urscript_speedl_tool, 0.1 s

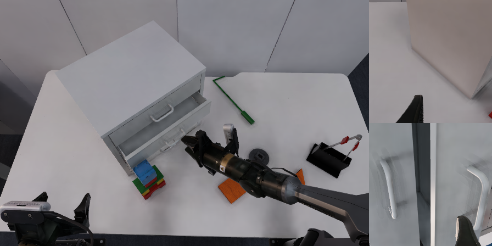R 8 656 289, -71 41 58, 26 91 -32, 35. L -289 599 122, 4 51 86, 100 -1 -3, 99. Camera 892, -1 88 48, 100 1 0

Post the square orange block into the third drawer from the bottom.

speedl(in_tool([0.016, 0.048, -0.017, -0.21, 0.06, -0.40]), a=5) # right
rq_move(60) # right
speedl(in_tool([0.000, 0.000, 0.000, 0.00, 0.00, 0.00]), a=5) # left
rq_move(0) # left
